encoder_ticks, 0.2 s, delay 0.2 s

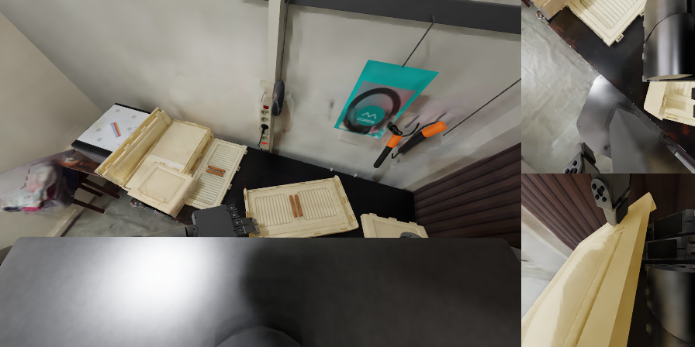R joints 87 -60 33 85 25 -100 73, 50 -648 136, 73 -59 -34, 24 -25 94, 7, tips -110 -57 138, -110 -77 127, -77 -81 115, -52 -80 38, -35 -101 37. L joints -51 -89 -89 107 -71 -59 -79, 117 150 179, -25 29 -92, 86 -38 -35, 168, tips -105 4 160, -204 186 108, -182 211 110, -47 84 40, -28 104 41. Torso joints 11. Base. Camera 38 -2 906, 48 1 -88, 0 -100 -1
3038,1360,2423,3013,2338,913,2873,7,-110,-57,138,-110,-77,127,-77,-81,115,-52,-80,38,-35,-101,37,1473,1035,1034,3262,1237,1377,1155,168,-105,4,160,-204,186,108,-182,211,110,-47,84,40,-28,104,41,11,0,0,2048

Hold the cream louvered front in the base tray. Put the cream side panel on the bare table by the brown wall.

3090,1333,2439,2902,2418,943,2812,4,-110,-57,138,-110,-76,127,-77,-81,116,-52,-80,38,-35,-101,37,1473,1035,1034,3262,1237,1377,1155,168,-105,4,160,-204,185,108,-182,211,109,-47,84,39,-28,104,41,11,0,0,2048
